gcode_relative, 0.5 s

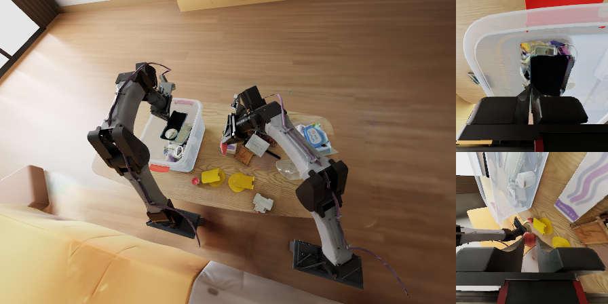R 339 139 168, -10 77 -63, 30 -58 -76, 24. L 417 444 156, 27 5 -96, -1 -100 -5, 2. Camera 54 -2 728, 38 19 -90, 23 -97 -11

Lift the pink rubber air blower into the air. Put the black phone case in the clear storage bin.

T1 G91 G1 X6.2 Y12.1 Z9.7 A1.0 B4.9 C-7.3 S0.0
T2 G91 G1 X6.9 Y8.7 Z-33.3 A0.4 B0.2 C-0.2 S0.0
